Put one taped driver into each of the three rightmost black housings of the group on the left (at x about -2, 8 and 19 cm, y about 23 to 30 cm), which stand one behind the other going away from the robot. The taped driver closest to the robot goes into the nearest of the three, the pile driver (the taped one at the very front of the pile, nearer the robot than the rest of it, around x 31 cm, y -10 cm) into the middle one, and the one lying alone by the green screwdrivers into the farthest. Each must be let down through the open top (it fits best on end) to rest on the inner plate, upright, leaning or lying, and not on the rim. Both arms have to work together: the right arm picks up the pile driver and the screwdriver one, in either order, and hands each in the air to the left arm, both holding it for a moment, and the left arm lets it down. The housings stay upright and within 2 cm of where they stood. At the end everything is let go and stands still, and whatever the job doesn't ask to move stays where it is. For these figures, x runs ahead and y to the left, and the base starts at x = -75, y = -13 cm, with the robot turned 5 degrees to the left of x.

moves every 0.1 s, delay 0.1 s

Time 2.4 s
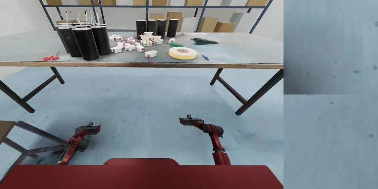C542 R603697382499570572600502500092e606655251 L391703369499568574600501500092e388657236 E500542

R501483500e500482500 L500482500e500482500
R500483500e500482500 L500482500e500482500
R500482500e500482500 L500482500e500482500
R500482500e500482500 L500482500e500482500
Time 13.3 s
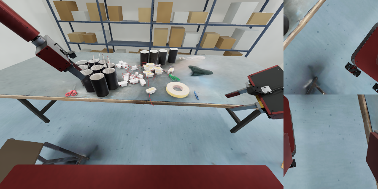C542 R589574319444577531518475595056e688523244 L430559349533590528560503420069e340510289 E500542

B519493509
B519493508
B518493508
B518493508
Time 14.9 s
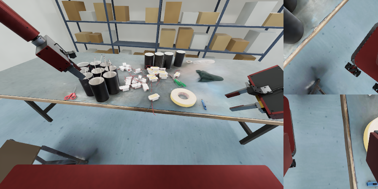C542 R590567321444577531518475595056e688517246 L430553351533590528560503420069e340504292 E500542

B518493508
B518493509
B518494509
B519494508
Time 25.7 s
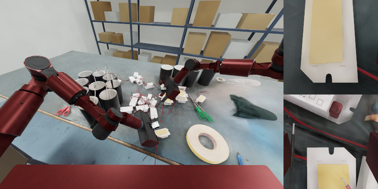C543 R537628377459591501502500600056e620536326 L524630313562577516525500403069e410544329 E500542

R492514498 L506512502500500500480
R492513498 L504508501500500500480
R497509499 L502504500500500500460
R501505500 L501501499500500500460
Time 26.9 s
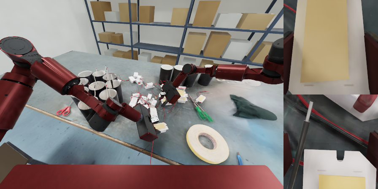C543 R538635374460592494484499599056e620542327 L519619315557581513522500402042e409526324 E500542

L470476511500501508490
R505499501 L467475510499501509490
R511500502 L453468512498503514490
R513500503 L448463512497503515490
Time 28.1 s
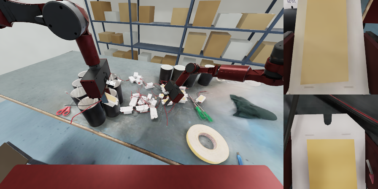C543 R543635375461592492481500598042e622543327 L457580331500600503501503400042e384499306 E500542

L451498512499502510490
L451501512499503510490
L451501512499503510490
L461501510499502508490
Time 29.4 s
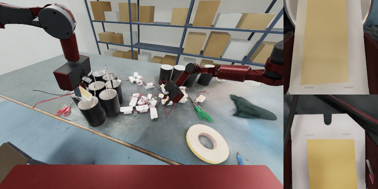C543 R543635375460592492481500598042e622543327 L427580339477597501495500400042e374501305 E500542

R500491498 L500528500
R500485498 L499531500
R501481497 L499532500
R501478497 L500532499
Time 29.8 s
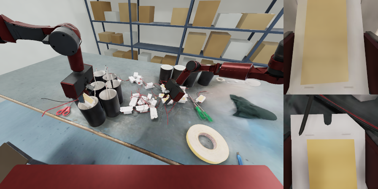C543 R543631375461592493481500598042e623540326 L426592339477597501495500400042e373505308 E500542

R501477497 L500531500
R500476496 L500525500
R499476496500501501490 L500519500
R491477494500502505490 L500512500
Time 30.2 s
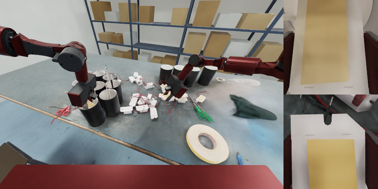C543 R543621373460592493481500598042e625535324 L426603339477597501495500400042e373510311 E500542

R484478491500503507490 L500508500
R480478490500504509490 L500503500500501499514
R478478489500505510490 L500500500500501500509
R477479489500505510490 L500496500500500500507
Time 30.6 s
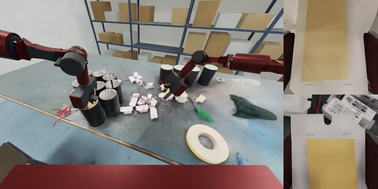C543 R536612369450587494486498599042e629532322 L426606339478597501495500400050e373512312 E500542

R477479489500504510490 L500493500
R477479489499504511490 L499481500
R477478489499505511490 L500469500
R477478489500505510490 L504465501499497499500
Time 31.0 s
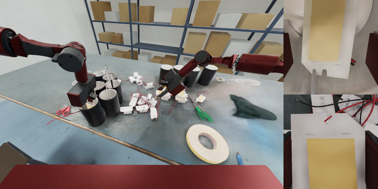C543 R526603364437578498493497600042e633532320 L426601339477597501494499400053e373510311 E500542

R478479489500505510490 L508466501498494497500
R477479489500505510490 L519475503495487493500
R477479489500504510490 L528483506493481490500
R477478489500504510490 L532488506491479488500
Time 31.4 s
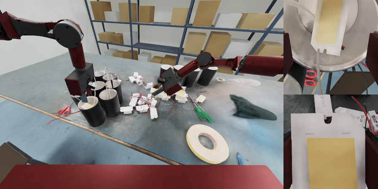C543 R516595360426568503501497600042e637532319 L432588340485599493508494401053e375506309 E500542

R477478489499505511490 L533489506491478488500
R477479489499504511490 L534489506491478488500
R478479489500504510490 L534489506491478488500
R478479489500505510490 L534489507490477487500
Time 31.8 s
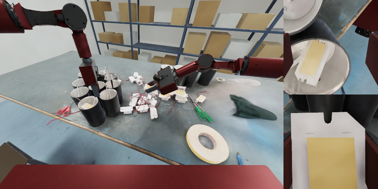C543 R506585355417555507508498600042e638533318 L446583343508597479538477410053e378508312 E500542

R477479489500505510490 L534489507490478487500
R483484491500503507490 L533489507491478488500
R488489493500502505490 L533489507491477488500
R494495497 L534489508491477487500e487522509
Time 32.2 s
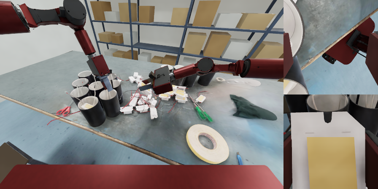C543 R498578351411545513514500599042e637532318 L461579346534590473559457432053e378512314 E500542

R499499499 L533488508491478487500e484526510
L532489508491479488504
L533489508491478488500
L533489507491478488500e485518503
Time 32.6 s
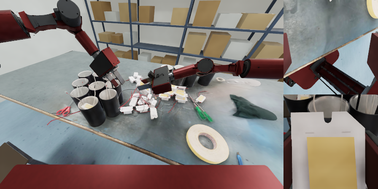C543 R497577351411543513515500599042e637532318 L475574349558578478568438461056e373519316 E500542

L531488508491478488500e484521504
L524492506494484490500
L516495504496489494500
L507497502498495497500
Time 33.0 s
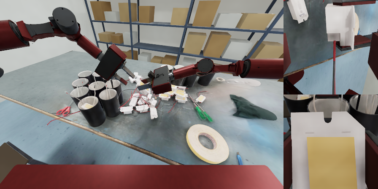C543 R497577351411543513515500599042e637532318 L487569352574566488565425488057e368524317 E500542

L501499501e497508503
Le498508503
hold
hold
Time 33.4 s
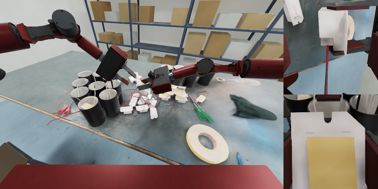C543 R497577351411543513515500599042e637532318 L488569352576564489564423490057e367526317 E500542

hold
L504502499
L508505499
L513510499
L517513498e510513509
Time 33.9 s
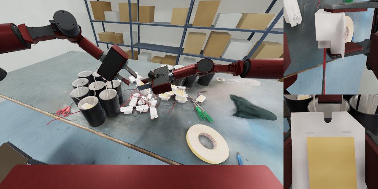C543 R497577351411543513515500599042e637532318 L490570352576564489563423490057e368526318 E500542

L518514497500500500496e511515510
L517514497
L516514498500500500493
L515513498500500500493
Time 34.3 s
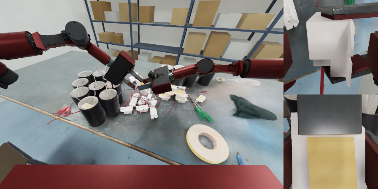C543 R497577351411543513515500599042e637532318 L497576351576564490563423490053e373530321 E500542

L510508498500500500480
L505504499500500500482
L502502500500500500470
L501501500499500501474
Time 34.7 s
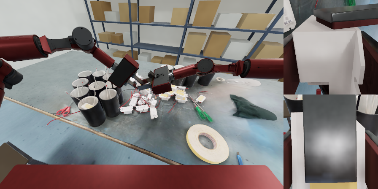C543 R497577351411543513515500599042e637532318 L501579351576564490563423490030e375531322 E500542

L500500500500500500474
L500500500500500500474e499504501
L500500500500500500474
hold
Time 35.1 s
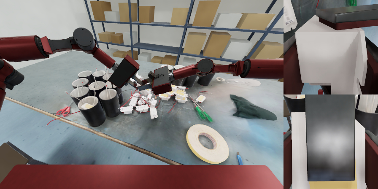C543 R498577351411544513515500599042e637532318 L501580351576564490564424490028e376532323 E500542

hold
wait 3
R500499500500500500518
R500499500500500500518
R506497499500500500515 L499498500
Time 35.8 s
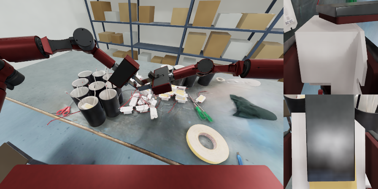C543 R498577351411544513515500599054e637532318 L501580351576564490564424490028e376532323 E500542

R511494498 L497497501
R521490498500499499500 L491493501
R529489498 L486488502
R541495504502496494500 L480486503501501502490
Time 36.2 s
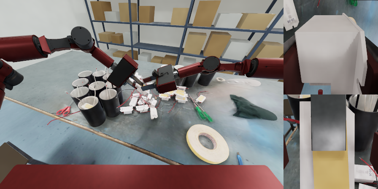C543 R504574350411544513514500599062e642531315 L498578351575565489564424490028e374532322 E500542

R549502509503492489500 L476488504501502504490
R556508516504488484500 L471494504503504509490
R560514519506486481500 L466499504504506513490
R561516519506485480500 L464500503505508515490
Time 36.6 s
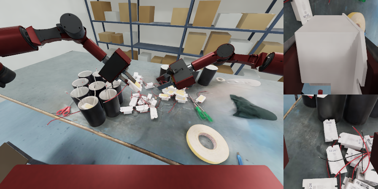C543 R528578355422562501495492600062e650531311 L485574352566574487572432484028e372527319 E500542

R561516519505485480500 L464502503506508516490
R561515519505486480500 L464503504506508516490
R560516519506486480500 L463503504505508516490
R561516519506485480500 L463503504505507517490
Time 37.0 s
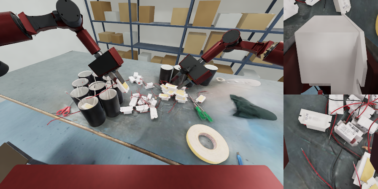C543 R551583362441581494473488596062e648528311 L471576353548587487582450471028e374521317 E500542

R561516519506485480500 L463503504506508517490
R561516519506485480500 L465502504505508516490
R561515519505486479500 L466502504505507515490
R559516519505487480500 L475502503504505511490
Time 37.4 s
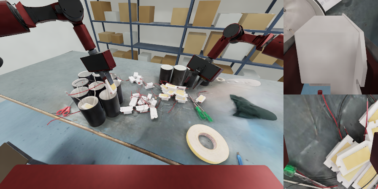C543 R578591371470595491448491585062e643525312 L456577355525596490587473458028e377515316 E500542

R557517518505487482500 L484501502502503507490
R548522514504491488500 L493500501501502503490
R540526511502495493500
R533529509501498496500
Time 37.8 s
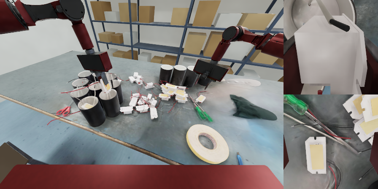C543 R600599377493600495434499575062e642525313 L450578356516598492587482454028e378513315 E500542

R527530507
R519523504
R512515502
R506507501
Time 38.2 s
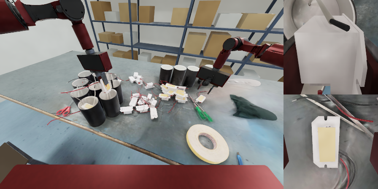C543 R609610380495600495433500574062e646530313 L450578356516598492587482454028e378513315 E500542

R502501500
hold
hold
R501502501 L500504500
R502504501 L500508500
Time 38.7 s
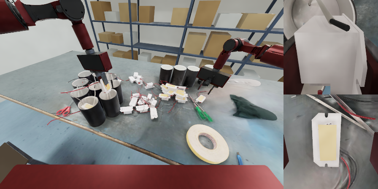C543 R610611380495600495433500574062e646531313 L450578356515598492587482454028e378513315 E500542

R504508502 L500517500
R505511504 L500525500
R506512504500501501500 L500530500
R506512503 L500530500
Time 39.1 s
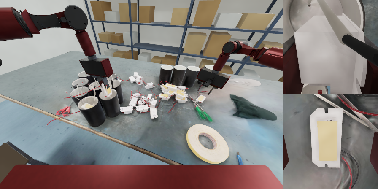C543 R612614381495600496433500574062e646533314 L450586356515598492587483453028e377516316 E500542

R506512503 L500530499
R506512504 L500530500
R506512504 L500525500
R505512503 L499520500
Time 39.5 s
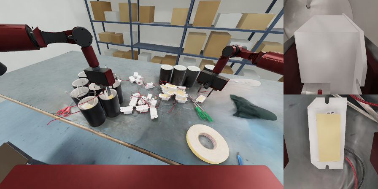C543 R615620383494600496434499575062e647536314 L451598356515598492587483453028e375522318 E500542

R505512503 L499514500
R506512504499501500500 L500510500
R506512504 L500505500499499500514
R505512503 L500502500499499500505
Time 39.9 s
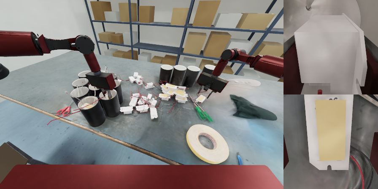C543 R618625384494600495435500576062e647539315 L450604356515598492587483453030e374524319 E500542

R504509502 L500500500500500500507
R503506502 L500499500
R501503501 L499491500
L497483501
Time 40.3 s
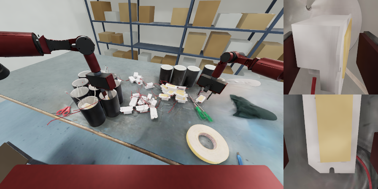C543 R619628385494600495435500576062e647541316 L450604356515598491587483454040e374524319 E500542

L496473503
L495465503
L496471502
L498481502
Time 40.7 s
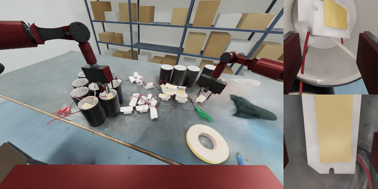C543 R619629385494600495435500576062e647542316 L448592357515598491587483454040e374520317 E500542

L499491501
L500497500
hold
hold
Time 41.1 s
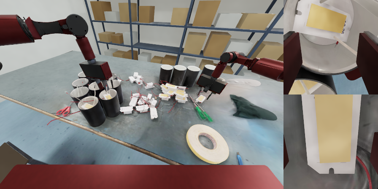C543 R619629385494600495435500576062e647542316 L448589357515598491587483454040e375518317 E500542

R500503500 L505498501499499498500
R500507500 L510495502498499496500
R500513501501501501500 L519491504497497492500
R500517501 L526488506496496488500
R500513500500500500476 L529487507495496487507
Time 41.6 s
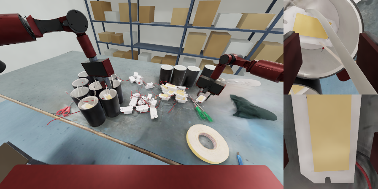C543 R619633386494600496435499576062e647543317 L453586359524596489587473458040e376520318 E500542

R499507500500500500476 L529487507495496487507
R500502500500500500460 L530487506495496487500
R501499500500500500464 L529486506495496487500
R500495500500500500460 L529487507495496488505
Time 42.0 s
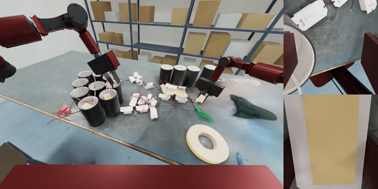C543 R619635386494600496435499576042e647545317 L466580361543589484582454466047e378524320 E500542

R500491500500500500460 L529487507495496488505
R500475500500500500460 L530487506495496487505
R500460501 L529487507495496487500
R492456500500502501490 L529487507495496487500
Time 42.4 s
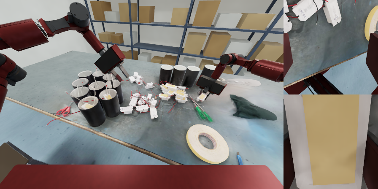C543 R619628386494600495435500576042e647542316 L478575364560578481574437474054e381529323 E500542

R485458497500504502490 L529486506495496487500
R465467493499508506490 L521490505496497491500e505520507
R448476490498511510490 L514494503497498494500e504518506
R440480488498512511490 L507498501498499497500
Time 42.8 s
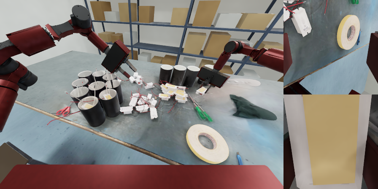C543 R609613384487599495443496582042e646535315 L489569367572566480564425482055e383535325 E500542

R439481487498514511490 L502499500
R439481487498514511490
R439482487498513511490
R438482487497513511490 Le500507502
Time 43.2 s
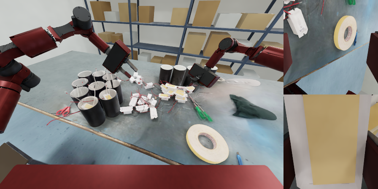C543 R583605378470595496463492593042e645533315 L489569367573565480563424483055e384537326 E500542

R438481487497513511490 Le500508502
R438481487498513511490
R439482487498513511490
R439482487498514511490
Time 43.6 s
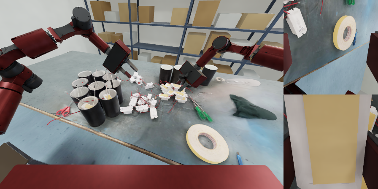C543 R556598373454589501485492598042e642531315 L490569367574565480562424483055e384538326 E500542

R438482487498514511490
R438481487498513510490
R439481487498513510490
R439481487498513511490
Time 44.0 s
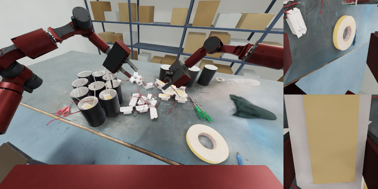C543 R526589367440580510511496599042e635527317 L490569367574564480562424483055e384539327 E500542

R440482487498513511490
R454487489499509508490
R469491492500506505490
R486495497500503502490
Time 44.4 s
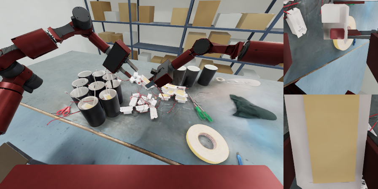C543 R508583363433572517525500597042e628523318 L490569367574565480562424483055e384539327 E500542

R496498499
hold
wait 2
L504503500
L508506498
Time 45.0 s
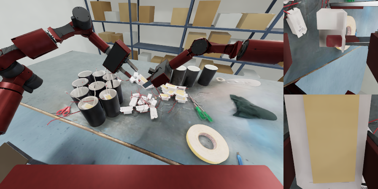C543 R505582363433572519526500596042e626522318 L490569367574565480562424483055e384539327 E500542

L513510496
L517513495
L517514495
L516514496
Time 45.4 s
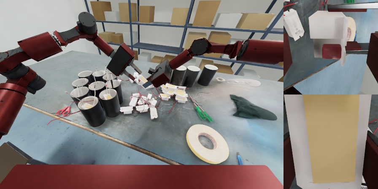C543 R505582363433572519526500596042e626522318 L496573366574564480562423484055e386541327 E500542

L515513496500500500493
L514512496500500500493
L509508498500500500479
L505504499500500500481
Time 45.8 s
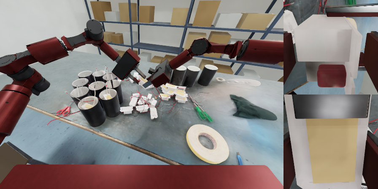C543 R505582363433572519526500596042e626522318 L502578364574564480562423484043e389543328 E500542

L502501499500500500471
L501501499500500500475
L500500500500500500474
L500500500500500500474
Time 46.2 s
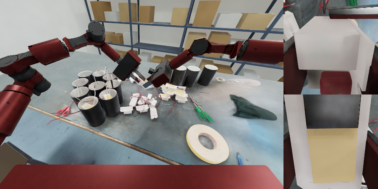C543 R506583363433572519526500596042e627522318 L502579364574565480563424483028e390543329 E500542

L500500500500500500474
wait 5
R500499500500500500518
R501499500500500500518
R504496499500500500514 L500499500
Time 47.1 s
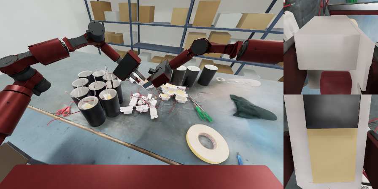C543 R506583363433572518526500596054e627521318 L502579364574565480562424483028e390543328 E500542

R507493498 L499499500
R514485497 L494494502
R520479495 L489490503
R521476495 L483488504501501501490
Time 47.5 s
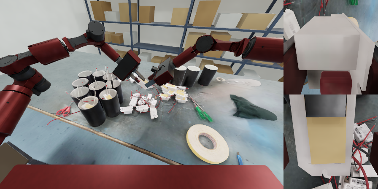C543 R510579362433572519527500596061e630520316 L501579364573565480563424483028e389542328 E500542

R520477495 L479486506501501502490
R519479495 L473491510503502507490
R517482496 L468496512505504511490
R512487497 L463499514506504514490
